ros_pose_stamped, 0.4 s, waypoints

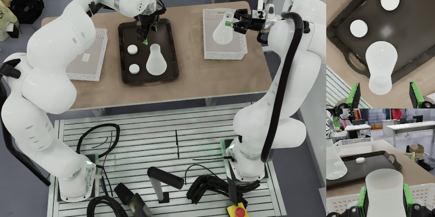R 587 -391 153, 27 96 0, 96 -27 0, 46. L 470 -3 223, 0 0 -100, 81 -59 0, 69. Camera -268 0 1120, 40 -3 -92, -10 -99 -2
right_pose: {position: {x: 0.5867, y: -0.3913, z: 0.1526}, orientation: {x: -0.565, y: -0.428, z: -0.562, w: 0.427}}
right_gripper: {position: 0.0461}
left_pose: {position: {x: 0.4697, y: -0.0030, z: 0.2228}, orientation: {x: -0.891, y: -0.454, z: -0.001, w: 0.002}}
left_gripper: {position: 0.0692}

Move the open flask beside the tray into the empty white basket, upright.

right_pose: {position: {x: 0.5876, y: -0.3935, z: 0.1469}, orientation: {x: -0.563, y: -0.428, z: -0.564, w: 0.427}}
right_gripper: {position: 0.0063}
left_pose: {position: {x: 0.4447, y: -0.0242, z: 0.2130}, orientation: {x: -0.909, y: -0.418, z: -0.004, w: 0.000}}
